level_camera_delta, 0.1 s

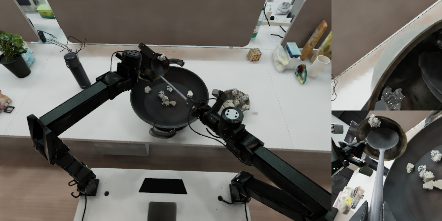R 79 579 428, -61 11 79, 52 80 29, 15. L -122 557 626, 6 38 92, 76 58 -29, 4. Camera 855, -1 83 56, 100 2 0

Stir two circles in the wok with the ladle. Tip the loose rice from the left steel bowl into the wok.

R512485499501503500485 L500500500500500500496
